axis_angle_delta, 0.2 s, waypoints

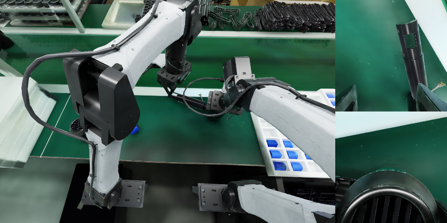R 316 -182 81, 39 -7 -92, -17 -99 1, 73. L 347 3 149, -6 0 -100, 82 -57 -5, 57. Camera 38 9 549, 46 3 -89, 4 -100 -1

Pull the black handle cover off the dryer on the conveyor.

right position: -1.8 0.2 -2.4; rotation: 0.11 0.99 -0.02 5.1; gripper: 3.1
left position: 1.0 -3.6 -1.5; rotation: -0.48 0.14 0.87 10.3; gripper: 5.6
